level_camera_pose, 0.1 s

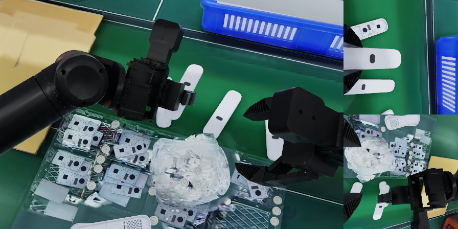R 112 507 262, -56 74 37, 22 -30 93, 72. L 19 675 468, 34 80 50, 89 -10 -44, 36. Camera 762, 0 85 52, 100 0 0
R528627316444574537522470593072 L505669367534580550589490456036

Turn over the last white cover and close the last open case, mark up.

R528627312444574537522471593074 L507674370523583551595492471025
